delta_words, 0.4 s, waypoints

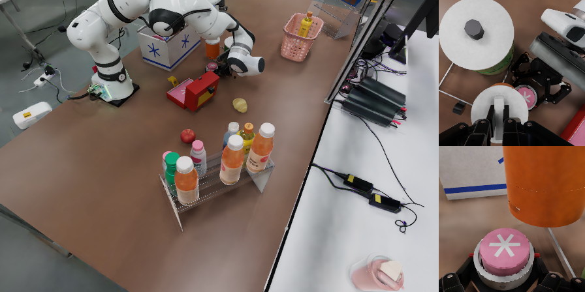R 4 862 1158, -66 54 52, 62 0 78, 78. L 1 679 1207, 24 97 2, 1 1 -100, 13. Camera 877, 4 81 59, 100 -5 0

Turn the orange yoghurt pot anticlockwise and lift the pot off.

R down 3 away 1 tipaway 0 close 40 L right 46 down 1 away 176 tipnear 2 ccw 1 tipright 1 close 13
